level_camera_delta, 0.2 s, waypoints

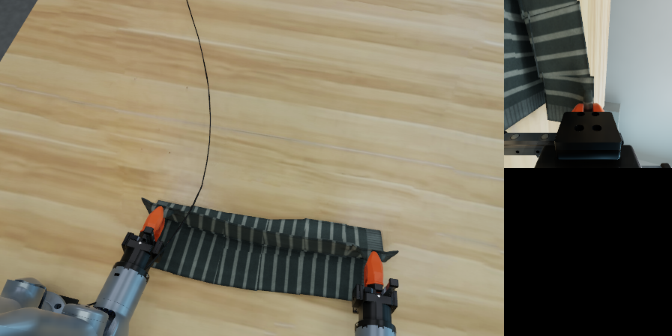R 222 792 152, 16 31 94, 6 -95 31, 12. L -180 806 243, 25 31 92, 8 -95 30, 12. Camera 918, 0 92 39, 100 0 0

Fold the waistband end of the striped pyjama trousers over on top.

R498504495500500500488 L500502495500500500488
